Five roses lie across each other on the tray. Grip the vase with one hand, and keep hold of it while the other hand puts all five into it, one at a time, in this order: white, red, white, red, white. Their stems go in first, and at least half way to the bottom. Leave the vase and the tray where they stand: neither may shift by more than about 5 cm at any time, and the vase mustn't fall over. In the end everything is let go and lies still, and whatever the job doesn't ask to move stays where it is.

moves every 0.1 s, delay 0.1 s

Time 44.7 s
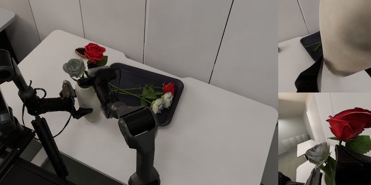C552 R450717457455490589585525546004 L442770449582543539543499410093

R499506500 L502500497
R499502500498500499508 L502500497
R498498500 L502500497
R494496501498499498500 L502500497
R489494501499498497500 L502500497
R488495502499497498500 L502499497
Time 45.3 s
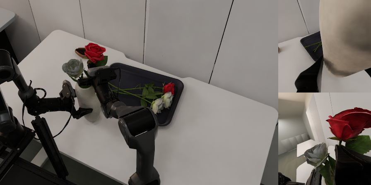C552 R449717457455492589586525545004 L442770449582543539543500410093

R489497502500497498500 L501500498
R492502502
R494508502 L501500500498499499490
R495513501 L500500500497498499490
R497515500 L500500500497499499490
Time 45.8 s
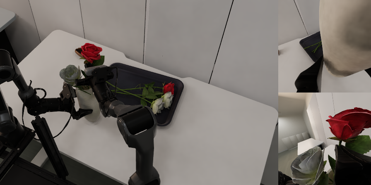C552 R446719458454493588585524546004 L442770448582542537540502408093

R499518499501500500500 L501500500497499499490
R500520499 L500500500497499499490
R502517500500500501500 L500500501497498499490
R503515501499500502500 L500500501497498499490
R503511501 L500500501497498499490
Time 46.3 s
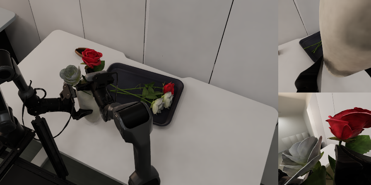C552 R446726458454492588585524547004 L443770448583542537540503408093

R502508501 L500500501497498499490
R502506501 L500500501497498499490
R501504500
R500504500
R500503500
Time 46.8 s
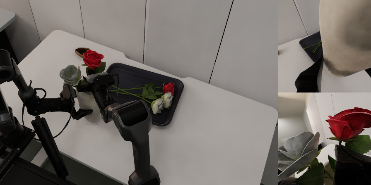C552 R447727459454492589585525546005 L443770448583542537540502408093

R500503500
R500502500
R500502500
R500502500
R500502500
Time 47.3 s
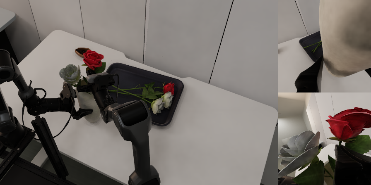C552 R447728459454492589585525546005 L443770448582543537541500409093

R500502500
R500502500
R500502500
hold
hold
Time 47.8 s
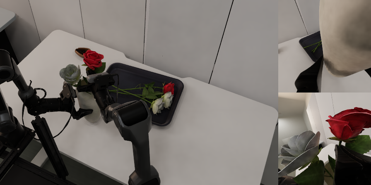C552 R447728459454492588585526547005 L443770448582543537541500409093

R502502500499500500529
R504502500499500500529
R506501501499500500517
R507500501
R509496493499500499500
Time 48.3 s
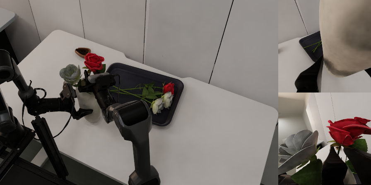C552 R448729459454493588585527546032 L443770448582543537541500409093

R510493485498500498500
R518488467496501497500
R524485454495501497500
R531499466486504502507
R534514485477508507507
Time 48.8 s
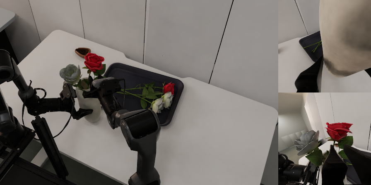C552 R455728448454501589586527544034 L443770448582543537541500409093

R535527508470513514511
R533532521467515518508
R531529528468518520511
R530528530469519521507
R528528527470520521510
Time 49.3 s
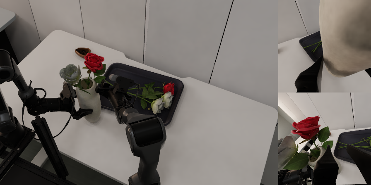C552 R469739452468531589582556510050 L443770448582543537541500409093

R527528526470521521507
R525525524471523520509
R525524523472524520506
R523522521473525519508
R522521520473526520505
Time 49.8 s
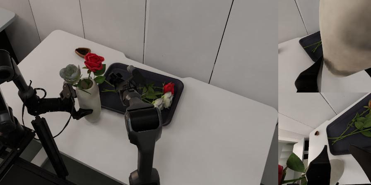C552 R480752462482560578558570459064 L443770448582543537541500409093

R520518519473527521506
R518517518474527520505
R516515517474529518506
R514515516474530517500
R512513515474531515500
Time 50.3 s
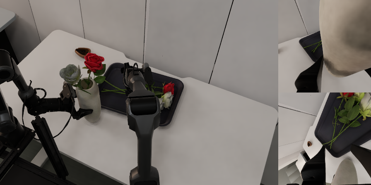C552 R488761471490584554511554417074 L443770448582543537541500409093

R511513514474531513500
R508512511475531510500
R506511508476531508500
R504508504481525505500
R503505501486519504500
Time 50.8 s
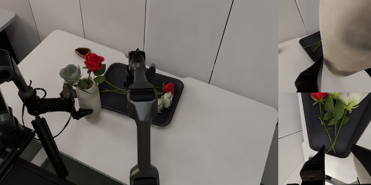C552 R491768476495596526467523409074 L443770448582543537541500409093

R502501499492510502500
R501498499496504501500
R500496499
R500496499
R500496500
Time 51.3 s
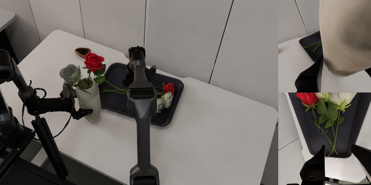C552 R492769476495598520459517410074 L443770448582543537541500409093

R500496500
R499496500
R499496500
R499496500
R499496500
R500496500
R499497500
R500498500
hold
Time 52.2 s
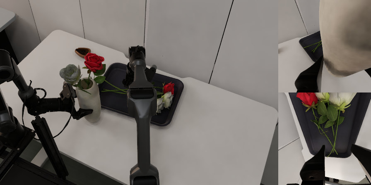C552 R492768476496598520459517410074 L443770448582543537541500409093

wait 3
R506506496498501500494
R513514493496501499494
R525532485491502499488
R534547478486503499488
R531556478486502499488
R523557482488501499488
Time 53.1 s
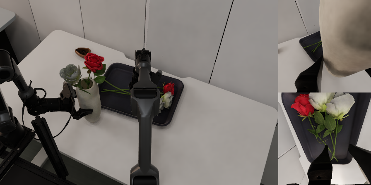C552 R502780471497600509455506411056 L443770448582543537541500409093

R511547489492500499488
R503538495496499500488
R500525499499499500488
R500517500500499500488
R499510500500499500488
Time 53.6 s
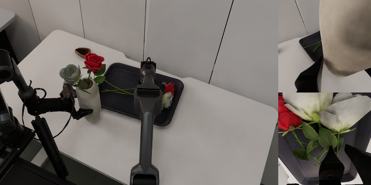C552 R505793468497600501455499411036 L443770448582543537541500409093

R499506499500499500488
R499504499500499500488
R499503500500499500488
R499503500500499500489
R499503500500499500491
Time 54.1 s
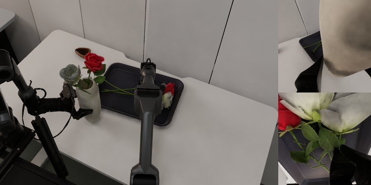C552 R505795468497600501455499411013 L443770448582543537541500409093

R499502500501499500494
R499501500501499500495
hold
hold
hold
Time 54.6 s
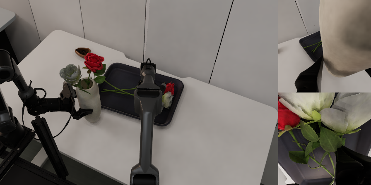C552 R505795468497600500456499410003 L443770448582543537541500409093

hold
R500501499500501500504
hold
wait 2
R500489499501500500500
R500477500
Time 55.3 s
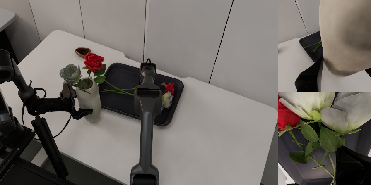C552 R505795468497600501456500410003 L443770448582543537541500409093

R504451506507495495500
R509426513512489491500
R516418523517479484500
R519421529519471479500
R518426533519467475500
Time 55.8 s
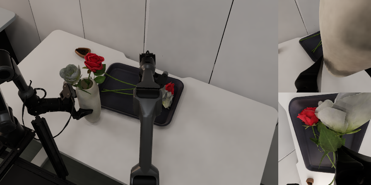C552 R509773473509598516473518406003 L443770448582543537541500409093

R516427535519466474500
R511424537519465473500
R507420537520465473500
R501417534519465472500
R497416532519465472500
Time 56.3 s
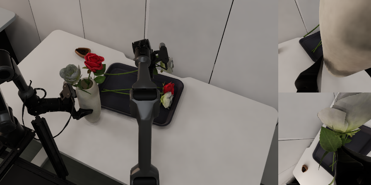C552 R514748486526585546527539412003 L443770448582543537541500409093

R491417528518466472500
R488418525518467472500
R488432518515474477500
R490445512512481482500
R494463507508489490500
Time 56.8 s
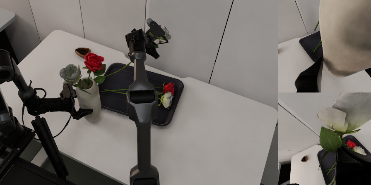C552 R510726495526568569568538437003 L443770448582543537541500409093

R497474504506494494500
R498480503505497497500
R498481502504498498500
R498482502504498498500
R498483502504498498500
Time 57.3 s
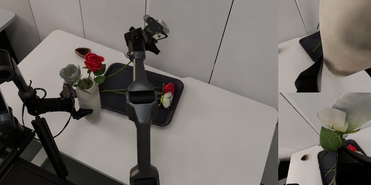C552 R510721496525564572574535443003 L443770448582543537541500409093

R498485501504499499500
R498485501504499499500
R499485501504499499500
R498485501504499499500
R498485501504499499500
R498485501504499499500
R498485501504499499500
R498485501504499499500
R498487501503499499500
R499490501
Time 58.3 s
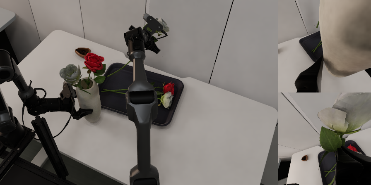C552 R509720496526563573574536444003 L443770448582543537541500409093

R500493501
R500495501
R500496500
R500497500
R500498500
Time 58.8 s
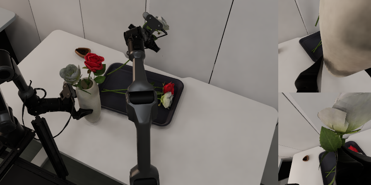C552 R509718496525562574574536444003 L443770448582543537541500409093

R500498500
R500498500
R500498500
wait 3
R493493500502496499500
R485486500503492498500
R468471499508483495500
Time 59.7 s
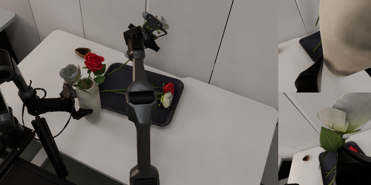C552 R509717496525561575576536446003 L443770448582543537541500409093

R454460498511476494500
R445451495515472492500
R442446492517472491500
R439446486517473490500
R437447482517473490500
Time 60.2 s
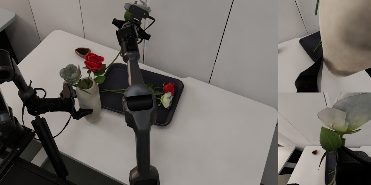C552 R487695494500542591593532485003 L443770448582543537541500409093

R436450477516474490500
R437451473516475490500
R441458471514478490500
R444464469512479490500
R449471468509481490500
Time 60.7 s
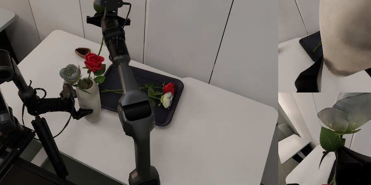C552 R464676484475525594596518520003 L443770448582543537541500409093

R451476468508482491500
R457483468507484491500
R462489467506485490500
R469498469504487490500
R473506471502488490500
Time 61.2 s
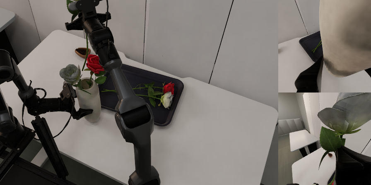C552 R444665470455518587589498546003 L443770448582543537541500409093

R476519476502490491500
R478528480503492492500
R482537484504494494500
R484542488504496496500
R488543490505497497500
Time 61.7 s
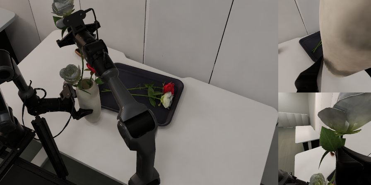C552 R436674461448520583582488555003 L443770448582543537541500409093

R489543491505497498500
R491545493505497500500
R491547494504498501500
R494552496501499502500
R497556498499500503500
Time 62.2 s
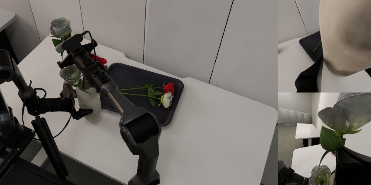C552 R433694457445518581579481558003 L443770448582543537541500409093

R503558501497501504500
R506561504496501505500
R508562505495500504500
R510560506496499503500
R509562503495497499500
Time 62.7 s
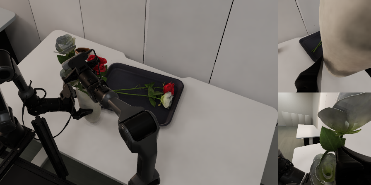C552 R434709456442509581580486558003 L443770448582543538542499409093

R508575500492495495500
R506581499488496492500
R506583499485497490500
R507580500483500489500
R508579501482501488500
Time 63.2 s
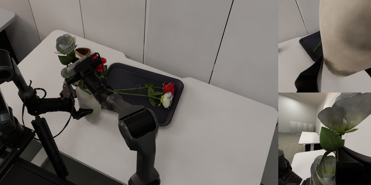C552 R434707455436495577576483562003 L443770448582543537542499409093

R509579502481502488500
R509579502480503488500
R509579502480503488500
R509579502480503488500
R509579502480503488500
R509579502480503488500
R509579502480503487500
R509579502480503487500
R509579502480503487500
R509579502480503487500
R509579502480503487500
R500500500500500500500
hold
R500514502497500498500
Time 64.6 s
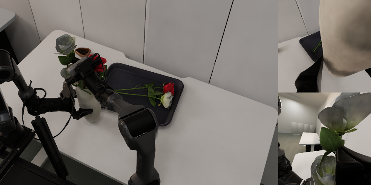C552 R434707455435494576576483563003 L443770448582543537542500409093

R501516503496501498500
R501517503496501498500
R501513503495502496507
R501508503494503495500
R502507504492504494500
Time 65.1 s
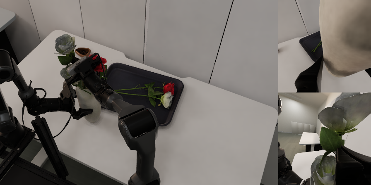C552 R433707455435496576575481563003 L443770448582543537541500409093

R502506505491505494500
R503508506491506495500
R503511505492505496500
R504520504493504497500
R504527504493503498500
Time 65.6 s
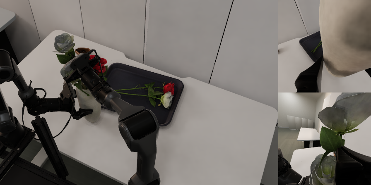C552 R433707456439505579577480561003 L443770448582543537541501409093

R505535505493503499500
R506544505493504500500
R507551505492504500500
R509560506491504498500
R509567505489503496500
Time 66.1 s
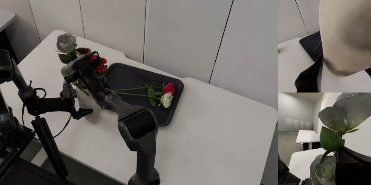C552 R434707457441497581580484558004 L442770449582543538542500409093

R509575504488503494500
R510579504485504493500
R510581504484504491500
R509581504482504490500
R508579504481503489500
